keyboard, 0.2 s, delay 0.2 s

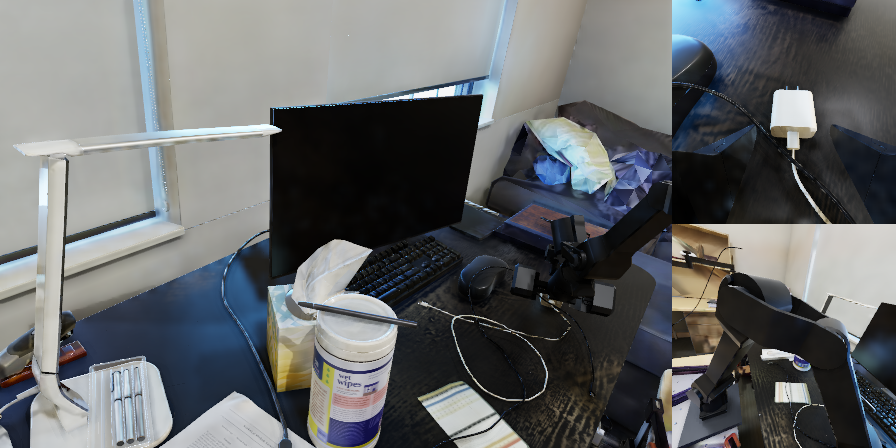R 506 559 829, 24 74 63, 94 -2 -34, 68. Camera 591, 4 45 89, 100 -8 0

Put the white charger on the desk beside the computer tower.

> a1 r12 s3
